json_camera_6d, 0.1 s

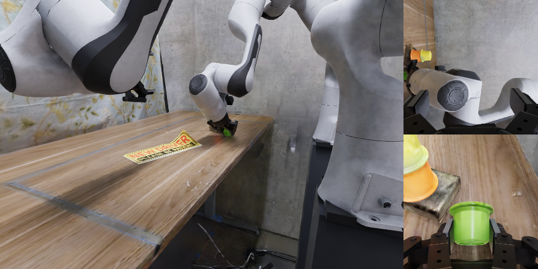R 113 -14 967, 38 45 80, 87 13 -48, 34. L -136 -164 585, 41 -23 89, -1 -97 -25, 85. Camera 254, 0 -97 -25
{"right": {"position": [0.113, -0.014, 0.967], "rotation": [0.322, -0.883, 0.342, 0.865, 0.127, -0.485], "gripper": 0.034}, "left": {"position": [-0.136, -0.164, 0.585], "rotation": [-0.914, -0.095, 0.394, -0.006, -0.969, -0.246], "gripper": 0.085}}

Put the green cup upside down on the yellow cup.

{"right": {"position": [0.113, -0.022, 0.965], "rotation": [0.318, -0.880, 0.354, 0.868, 0.119, -0.482], "gripper": 0.000}, "left": {"position": [-0.136, -0.164, 0.585], "rotation": [-0.913, -0.095, 0.396, -0.005, -0.970, -0.244], "gripper": 0.085}}
